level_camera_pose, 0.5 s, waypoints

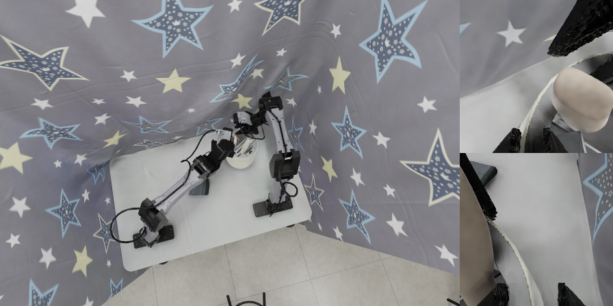R 38 962 353, -74 65 -18, -18 7 98, 29. L -5 958 307, 30 62 72, 95 -13 -28, 14. Camera 1163, 0 97 24, 100 0 0
R509740338426565482482507598029 L499739327530562572595487472014

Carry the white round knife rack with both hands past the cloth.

R513742338429570490493507600028 L500740330540562567590487458000
